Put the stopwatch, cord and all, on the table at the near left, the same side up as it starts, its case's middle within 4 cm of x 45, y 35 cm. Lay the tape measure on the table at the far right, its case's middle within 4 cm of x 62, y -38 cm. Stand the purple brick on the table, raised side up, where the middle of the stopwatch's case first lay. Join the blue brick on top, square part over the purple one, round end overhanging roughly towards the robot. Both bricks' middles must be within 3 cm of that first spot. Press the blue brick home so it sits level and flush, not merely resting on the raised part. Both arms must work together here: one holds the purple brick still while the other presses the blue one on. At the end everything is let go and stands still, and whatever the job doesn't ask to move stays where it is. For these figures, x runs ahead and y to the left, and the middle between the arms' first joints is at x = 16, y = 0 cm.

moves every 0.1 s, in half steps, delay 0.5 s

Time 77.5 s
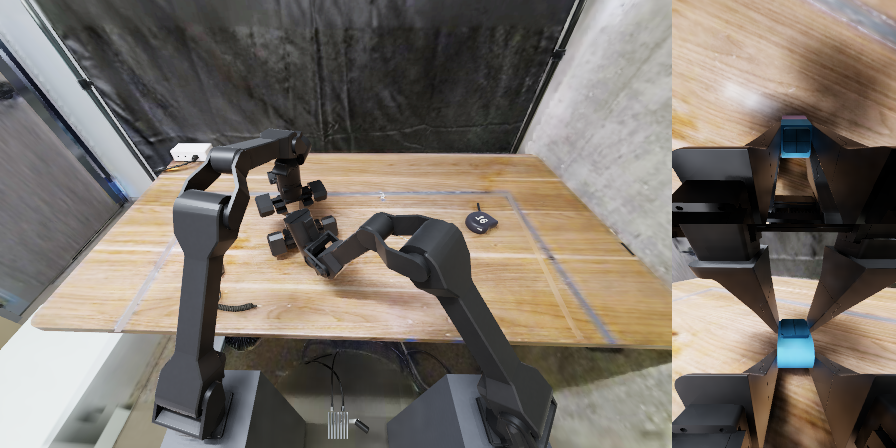C546 R473631378465543583592501538028 L474634382492599510592504540028

R511492474 L502460499
R529484451 L500430500506500498500
R544470438 L499412498512500497500
R551460446 L500426500512500497500
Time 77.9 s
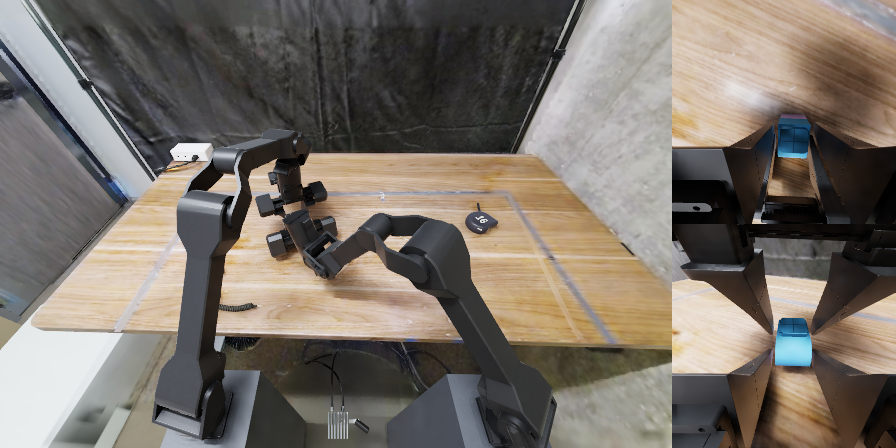C546 R473631378466544583592500538064 L474634382491599509592505539063

R552458459 L500452500508500499500
R538466476 L500480500
R524480484 L502494499
R510488494
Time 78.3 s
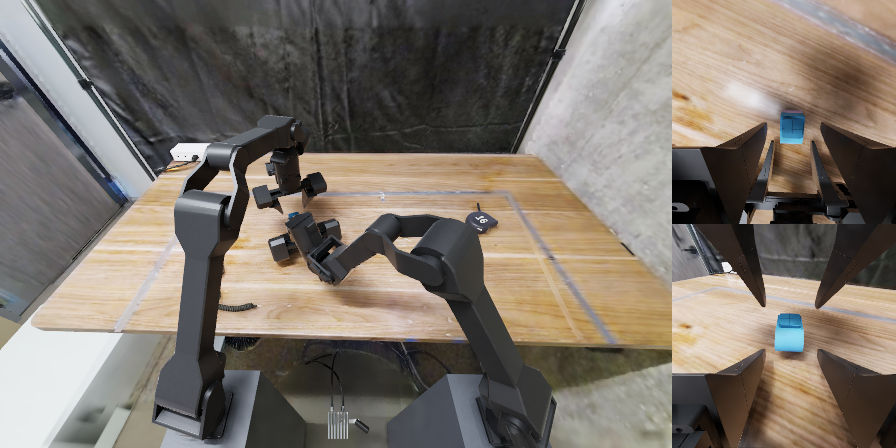C546 R477629371466544583592500538059 L474625382492599510592504539060

R504494498
hold
hold
hold
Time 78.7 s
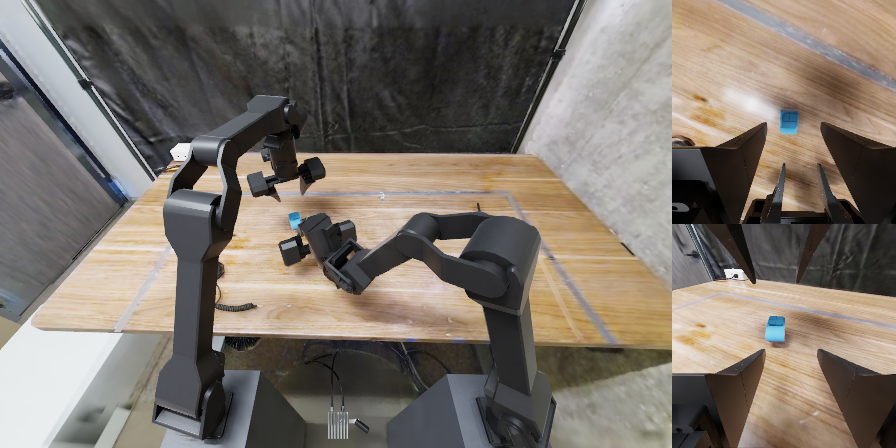C546 R485621363466543583592500538059 L474616383492599515592501540060

hold
hold
hold
hold
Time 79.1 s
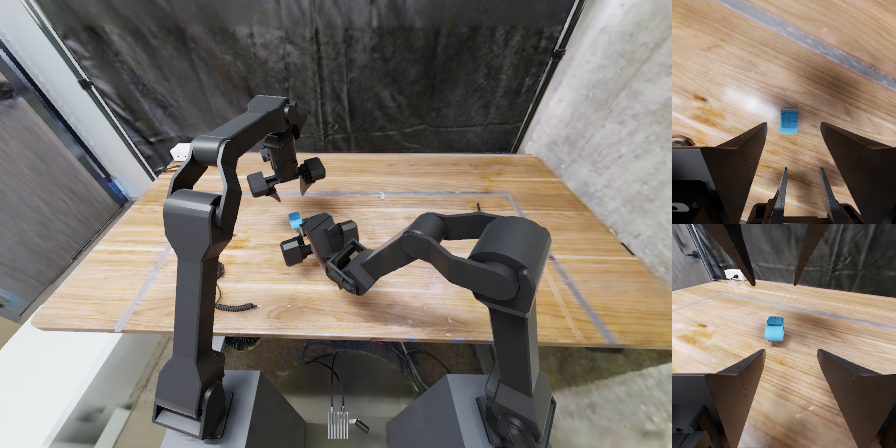C546 R486621363466543583592500538059 L474616383492599515592501539060

hold
hold
hold
hold
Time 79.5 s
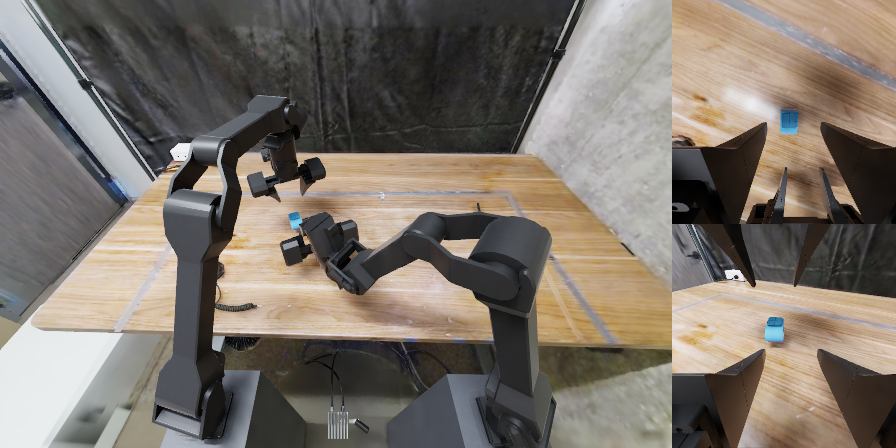C546 R486620363466543583592500538059 L474616383492599515592501540060

hold
hold
hold
hold
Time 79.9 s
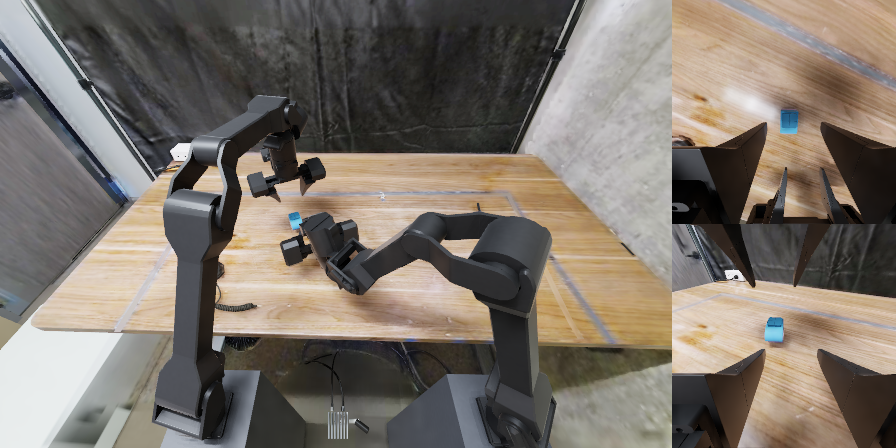C546 R486620363466543583592500538060 L474616383492599515592501540060

hold
hold
hold
hold
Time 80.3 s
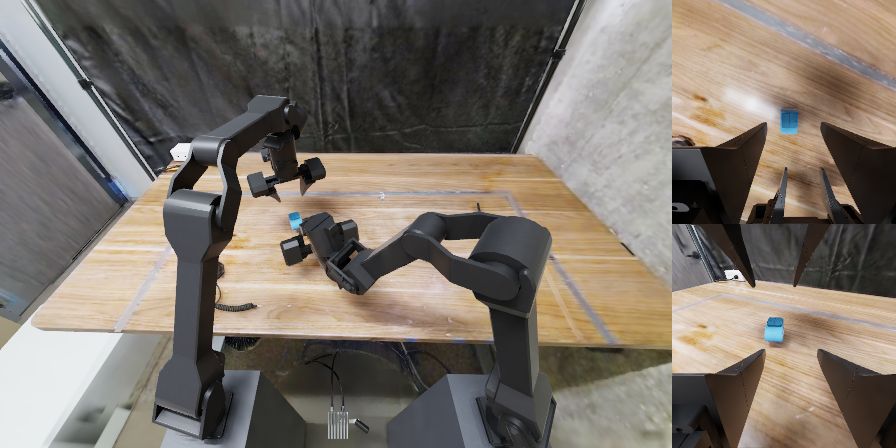C546 R486620363466543583592500538060 L474616383492599515592501540060

done
